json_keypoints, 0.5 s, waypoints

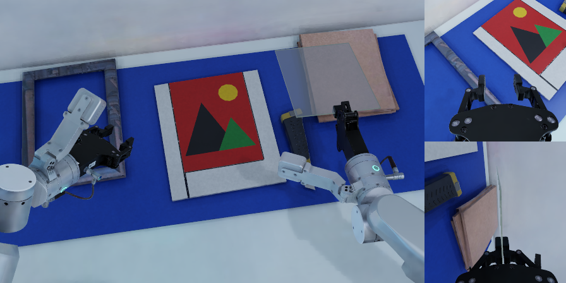R 592 -201 118, 95 3 -31, 31 2 95, 2. L 564 208 133, 65 -50 -58, -61 -79 0, 39. Camera 88 77 1013, 46 -4 -89, -8 -100 0
{"right": {"points": [478.4, -204.5, 155.0, 589.0, -201.0, 107.5, 595.8, -200.6, 128.4]}, "left": {"points": [486.2, 267.7, 202.6, 545.9, 184.3, 133.5, 582.0, 231.3, 133.4]}}

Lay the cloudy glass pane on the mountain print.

{"right": {"points": [450.3, -13.7, 128.8, 561.0, -3.4, 82.6, 567.1, -2.8, 101.7]}, "left": {"points": [486.3, 267.5, 202.7, 545.9, 184.1, 133.7, 582.1, 231.2, 133.7]}}
